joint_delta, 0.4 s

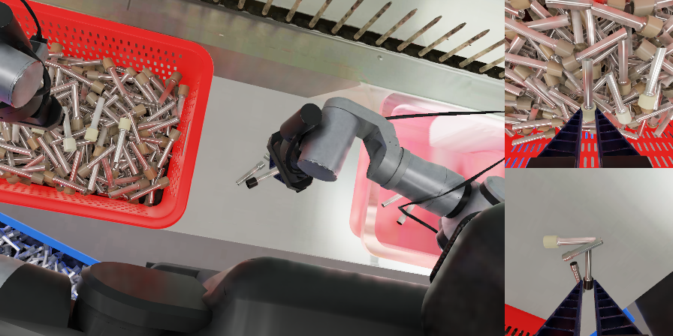R joints -52 -21 67 -87 -48 81 36, 269 -6 69, -1 0 -100, -79 -61 0, 18. L joints -20 86 -47 -94 82 55 74, 254 463 125, 0 0 -100, 0 -100 0, 19. Camera 98 208 966, 18 -18 -97, 16 -96 21

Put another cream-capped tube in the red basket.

R508510506527510481497501 L501497501503500502502514
